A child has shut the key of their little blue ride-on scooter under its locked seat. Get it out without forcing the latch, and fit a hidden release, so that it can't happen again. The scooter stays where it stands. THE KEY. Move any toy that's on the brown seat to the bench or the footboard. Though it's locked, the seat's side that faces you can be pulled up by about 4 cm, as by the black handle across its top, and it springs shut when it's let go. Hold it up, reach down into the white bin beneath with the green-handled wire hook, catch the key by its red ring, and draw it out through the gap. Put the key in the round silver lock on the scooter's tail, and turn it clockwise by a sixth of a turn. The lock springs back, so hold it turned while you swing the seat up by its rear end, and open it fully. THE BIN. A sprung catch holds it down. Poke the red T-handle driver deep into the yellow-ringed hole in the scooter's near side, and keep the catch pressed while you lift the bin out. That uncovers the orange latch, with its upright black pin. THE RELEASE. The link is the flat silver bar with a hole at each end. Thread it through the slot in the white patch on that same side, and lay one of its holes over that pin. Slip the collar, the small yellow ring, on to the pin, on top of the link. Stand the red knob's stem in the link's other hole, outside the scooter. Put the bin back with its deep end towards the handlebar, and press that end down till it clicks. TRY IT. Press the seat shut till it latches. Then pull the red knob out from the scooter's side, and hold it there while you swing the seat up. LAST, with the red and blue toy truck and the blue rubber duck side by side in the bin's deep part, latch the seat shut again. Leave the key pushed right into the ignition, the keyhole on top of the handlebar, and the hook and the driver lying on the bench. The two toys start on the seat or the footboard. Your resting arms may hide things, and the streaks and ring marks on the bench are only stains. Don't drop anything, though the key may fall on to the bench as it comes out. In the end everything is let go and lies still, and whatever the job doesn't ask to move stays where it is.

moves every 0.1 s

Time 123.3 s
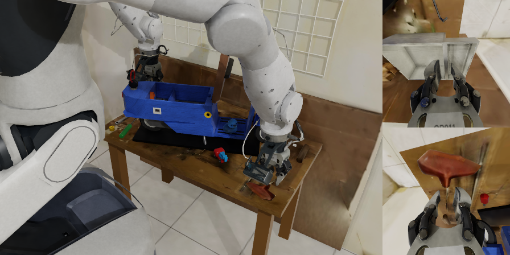C533 R554670438507600496428508569031e515543410 L459660563502600500417501556024e418534533

R502499504
R502499504
R501483504 L499487499
R500468505 L499474499
R498469512504495499500 L495474497501500499500
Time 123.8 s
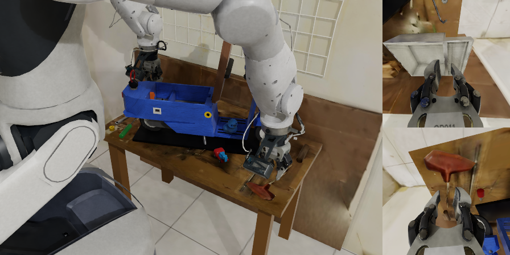C533 R554664438508600497427508568031e517537408 L458655562502600501417501556024e418527536

R492479518506490499500 L490483493
R486489518506489499500 L479494481501501500500
R487493518507489499500 L475498478502501499500
R487496517506490500500 L471500474501501500500
R489496516506490500500 L472500475502501500500
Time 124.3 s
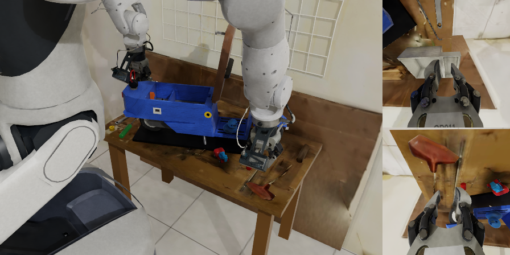C533 R547660446508599508415503553031e520530405 L448653553504600505418500558024e415516542

R489496518506490499500 L473501474502501499500
R489496516506491499500 L472501474502501499500e488495509
R487496517506490499500 L473503473e488500508
R487496518506489499500 L478505469500501500500
R488496517506490500500 L479507470
